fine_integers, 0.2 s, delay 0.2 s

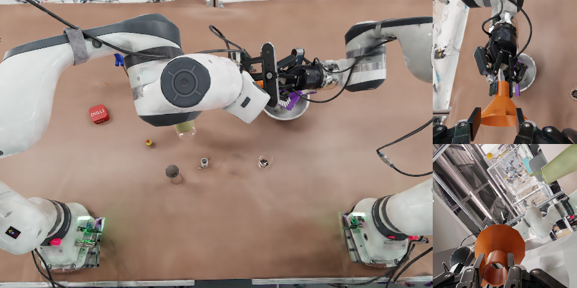R 344 -125 360, -25 93 26, -54 8 -84, 30. L 297 -81 435, 48 -39 -78, -87 -11 -48, 45. Camera -82 9 1055, 33 0 -94, -1 -100 -1
34357,-12456,35999,-13308,1745,6682,2960,29736,-8058,43498,-20571,20500,-10098,4519

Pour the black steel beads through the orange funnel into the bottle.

34371,-12467,35995,-13308,1746,6680,12,30386,-9310,42754,-20687,20647,-10278,4493
